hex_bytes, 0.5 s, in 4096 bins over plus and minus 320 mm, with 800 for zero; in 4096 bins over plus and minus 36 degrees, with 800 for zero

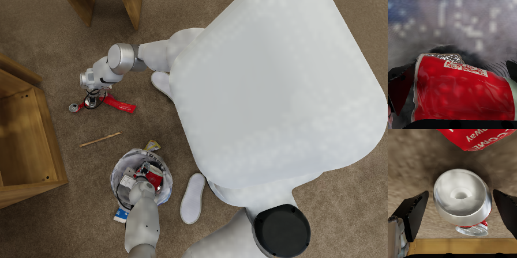R -624 1165 387, -51 85 -11, 23 1 -97, 71. L -285 1080 -14, -27 91 31, 57 -11 81, 94. Camera 1180, 0 98 18, 100 0 0

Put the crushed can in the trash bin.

7F87FE7F77E57FD80D9C7800800800800800800001
